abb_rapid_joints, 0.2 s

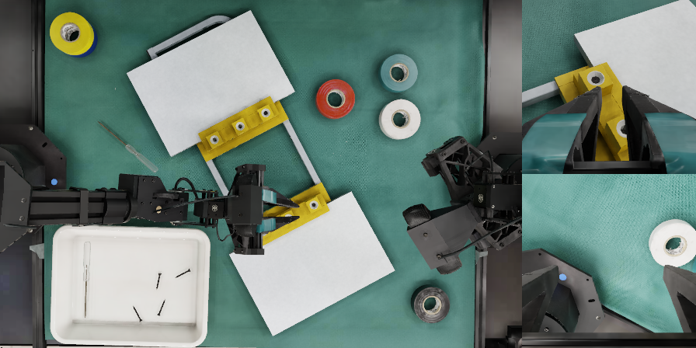R joints -1 -32 36 0 81 -35, 1 -267 220, -1 6 -100, 83 56 2, 70. L joints -6 20 35 -3 -30 -8, -49 -51 85, -7 -90 -43, -99 0 15, 14. Camera 33 20 884, -2 -2 -100, 2 -100 2
T_ROB_R: MoveAbsJ [-1.1,-31.8,36.0,0.4,81.4,-35.3], vmax, fine, tool0;
T_ROB_R: g_MoveTo 70.2;
T_ROB_L: MoveAbsJ [-6.0,19.8,34.9,-2.6,-29.6,-8.0], vmax, fine, tool0;
T_ROB_L: g_MoveTo 14.3;

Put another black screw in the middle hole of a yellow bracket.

T_ROB_R: g_MoveTo 69.7;
T_ROB_L: MoveAbsJ [-11.8,5.8,41.1,-10.0,-5.3,-29.3], vmax, fine, tool0;
T_ROB_L: g_MoveTo 14.4;
